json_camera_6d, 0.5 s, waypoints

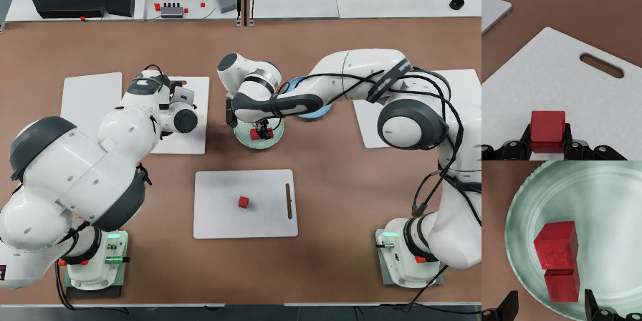R 99 -114 1088, 39 47 79, -4 -85 52, 67. L -272 -207 1129, -33 -27 91, 86 -49 16, 32. Camera 1038, -1 -36 -93
{"right": {"position": [0.099, -0.114, 1.088], "rotation": [-0.919, 0.234, 0.318, -0.038, -0.854, 0.520], "gripper": 0.067}, "left": {"position": [-0.272, -0.207, 1.129], "rotation": [-0.399, -0.829, -0.391, 0.856, -0.490, 0.165], "gripper": 0.032}}

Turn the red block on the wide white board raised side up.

{"right": {"position": [0.105, -0.123, 1.088], "rotation": [-0.903, 0.263, 0.341, -0.060, -0.861, 0.504], "gripper": 0.068}, "left": {"position": [-0.273, -0.209, 1.129], "rotation": [-0.390, -0.830, -0.398, 0.857, -0.486, 0.174], "gripper": 0.000}}
